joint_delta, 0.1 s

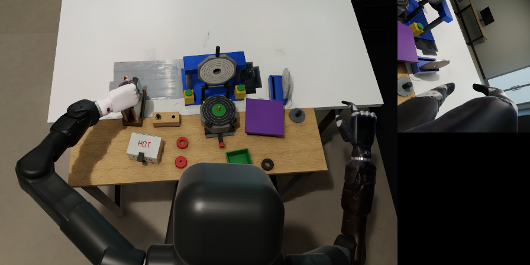R joints -14 -38 -15 -11 -33 4 7, 494 -381 256, 85 46 -26, 42 -30 85, 24, tips -19 85 181, -20 128 190, -27 87 128, -44 92 126, -64 97 121. L joints -71 63 -88 21 77 3 40, 574 289 170, 88 1 -48, 2 -100 1, 5, tips -2 110 161, -3 144 167, 13 111 115, 30 104 112, 46 110 111. Camera -16 42 1180, 40 1 -92, 5 -100 1

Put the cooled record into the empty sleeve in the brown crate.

R500500500500500500500506t500500500 L511493498506505512502495i500500500
